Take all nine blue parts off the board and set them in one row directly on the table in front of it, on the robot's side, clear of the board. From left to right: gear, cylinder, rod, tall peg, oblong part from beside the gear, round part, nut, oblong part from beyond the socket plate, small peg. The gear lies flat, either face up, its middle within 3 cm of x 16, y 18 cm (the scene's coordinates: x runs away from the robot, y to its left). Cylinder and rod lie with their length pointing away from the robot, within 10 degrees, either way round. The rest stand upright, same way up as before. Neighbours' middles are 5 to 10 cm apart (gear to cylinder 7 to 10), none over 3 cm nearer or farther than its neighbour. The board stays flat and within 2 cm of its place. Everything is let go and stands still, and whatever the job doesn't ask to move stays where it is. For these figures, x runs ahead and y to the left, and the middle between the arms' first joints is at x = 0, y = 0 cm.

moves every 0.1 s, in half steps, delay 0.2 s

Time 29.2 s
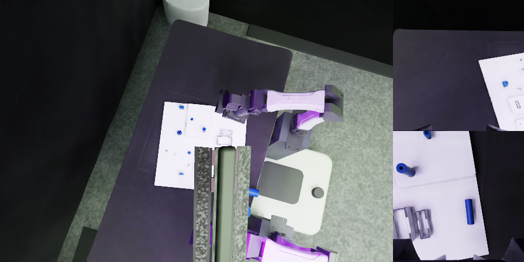C579 R545812333472595511525496597037 L502782220430568521527497596074

R465500516499480513500
R472494504498486511500
R479488498500490508500
R484488500500492508500
R485488499499494506500
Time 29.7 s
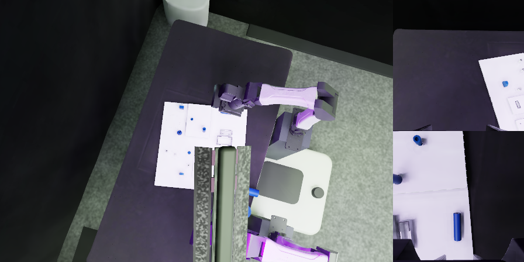C579 R542814337469595508517497599037 L502782220430568521527497596074

R485488499499494506500
R487488499499494506500
R487488499499494506500
R487486497497496507500
R487486497497496507500
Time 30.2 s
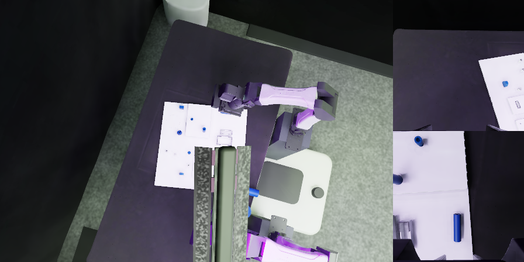C579 R541814337469595508516497599037 L502782220430568521527497596074

R487488497497496507500
R487488499499496506500
R487488499499496506500
R487488499499496506500
R487486499499496506500
R487486499499496506500
R487488499499496506500
R487488499499496506500
R487488499499496506500
R489488498499496506500
R489488498499496504500
R489488498
R490488500
R494492499
R496494499
R498494498
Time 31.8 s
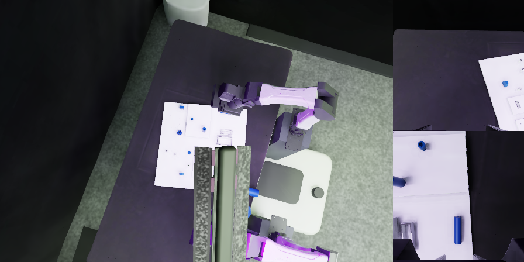C579 R540814337467594508515497599037 L502782220430568521527497596074

R498494498
R489514498
R482532500
R484530500
R485538499498500502500
R489538498
R489542498
R489540498
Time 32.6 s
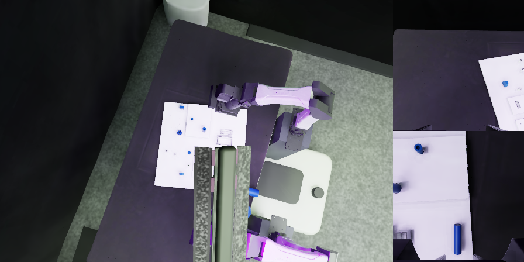C579 R537818338466594508515497599037 L502782220430568521527497596074

R491532498
R493524497
R495522497
R497524497
R499526496
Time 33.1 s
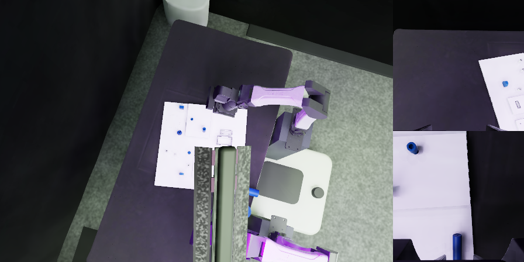C579 R535823338465593508515497599037 L502782220430568521527497596074

R501526496497502497500
R503520495
R505514495
R505508495
R505508495
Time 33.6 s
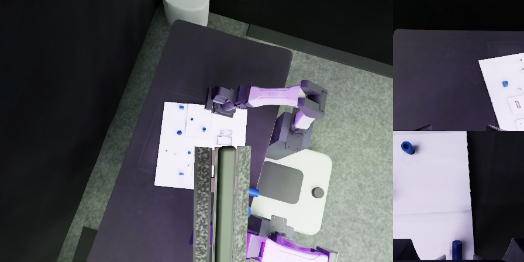C579 R534826338466594508515497599037 L502782220430568521527497596074

R507508494
R507506494
R507506494
R507506494
R507506494
R507506494
R507506494
R505506495
R503504497
hold
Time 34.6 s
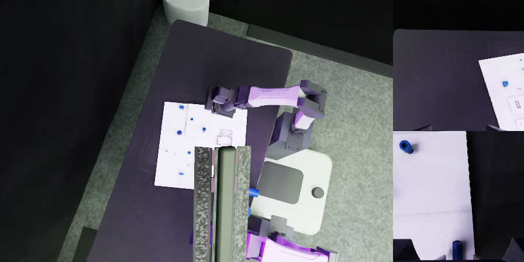C579 R534827338466594508516497599037 L502782220430568521527497596074

hold
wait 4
R502502498500500500464
R502500498500500500464
R500500500500500500478
R500498500500500502490
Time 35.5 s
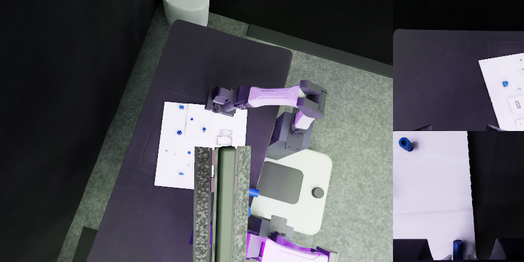C579 R535827338467594507516498599011 L502782220430568521527497596074

R500498500500500502490
R500498500500500500490
R500482500
R500464500
R500430500
R498398498
R508380461501504506490
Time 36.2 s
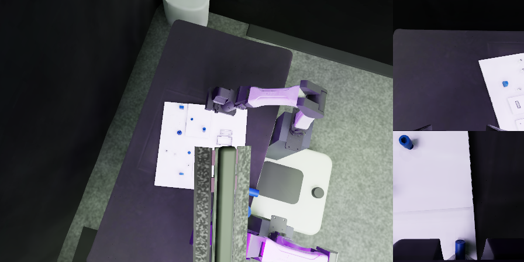C579 R536826338469595507516498599011 L502782220430568521527497596074

R528380422501508506490
R553410378500510502490
R565440361500514498490
R570466362499518496490
R575486367501522496490
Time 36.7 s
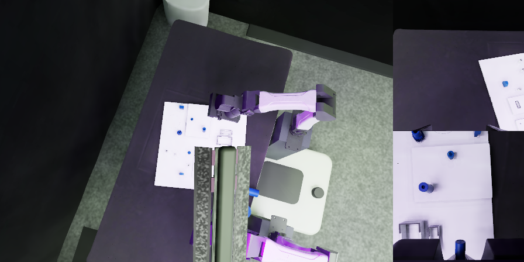C579 R538809319464593505513500599011 L502782220430568521527497596074

R576492371501522496490
R570490372502520500490
R562490374502520502490
R558494374501522504490
R549510379501524504490
